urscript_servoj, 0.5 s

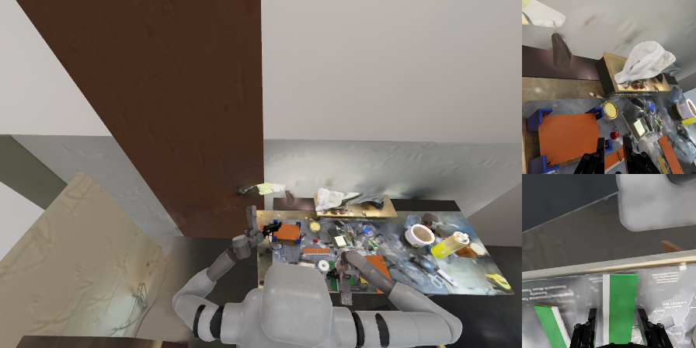R joints 13 76 -42 -123 -40 -40 71, 244 -297 14, 0 -1 -100, 11 99 -1, 48. L joints -18 35 34 -128 -102 27 45, 436 10 227, 64 -65 -41, -27 -69 67, 21. Camera -63 66 1197, 65 3 -76, 4 -100 -1
servoj([0.2239, 1.3327, -0.7394, -2.1459, -0.7043, -0.7022, 1.2408]) # right
rq_move(79) # right
servoj([-0.3215, 0.6191, 0.5906, -2.2254, -1.7852, 0.4763, 0.7832]) # left
rq_move(178) # left

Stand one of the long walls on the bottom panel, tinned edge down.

servoj([0.2242, 1.3298, -0.7410, -2.1431, -0.7119, -0.7022, 1.2340]) # right
rq_move(255) # right
rq_move(177) # left
